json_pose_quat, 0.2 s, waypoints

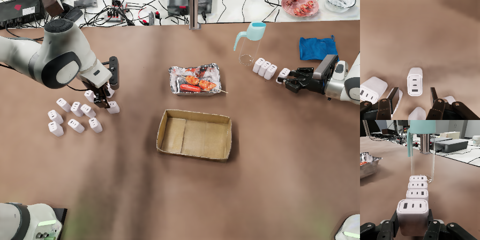R 601 -378 49, 59 69 -41, 76 -65 -1, 44. L 456 346 84, -1 0 -100, -98 -18 1, 54. Camera 7 0 782, 46 7 -89, 4 -100 -5
{"right": {"position": [0.601, -0.378, 0.049], "rotation": [0.230, -0.765, -0.349, -0.490], "gripper": 0.044}, "left": {"position": [0.456, 0.346, 0.084], "rotation": [0.002, 0.768, -0.640, -0.006], "gripper": 0.054}}

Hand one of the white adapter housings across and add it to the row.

{"right": {"position": [0.621, -0.361, 0.030], "rotation": [0.235, -0.752, -0.341, -0.514], "gripper": 0.004}, "left": {"position": [0.459, 0.342, 0.050], "rotation": [0.002, 0.772, -0.635, 0.000], "gripper": 0.053}}
